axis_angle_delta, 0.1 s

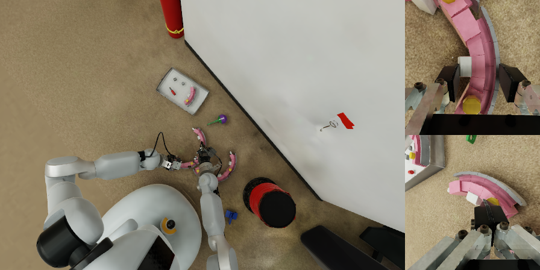R 399 188 54, 37 62 -69, 13 -77 -63, 0. L 204 178 26, 18 -38 -91, -87 -49 3, 47. Camera 382 164 1267, 4 5 -100, 76 -65 0

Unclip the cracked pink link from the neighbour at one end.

right position: -0.1 -0.3 -0.3; rotation: -0.92 0.35 -0.18 0.5; gripper: 0.0
left position: -0.5 -0.3 0.0; rotation: 0.25 0.56 0.79 0.1; gripper: 2.2
